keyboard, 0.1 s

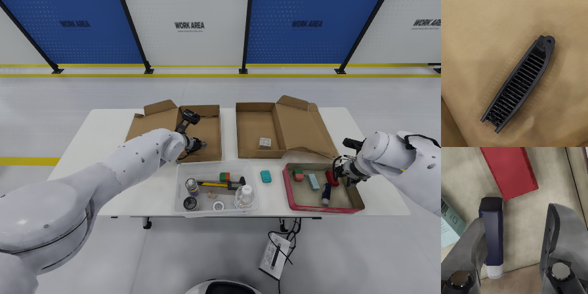R 454 605 276, 9 98 16, 91 -2 -41, 38. L -124 606 473, 26 70 67, 88 11 -46, 113. Camera 682, -1 82 58, 100 1 0

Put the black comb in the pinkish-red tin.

R> d11 r3 w6 i2 l1 z2
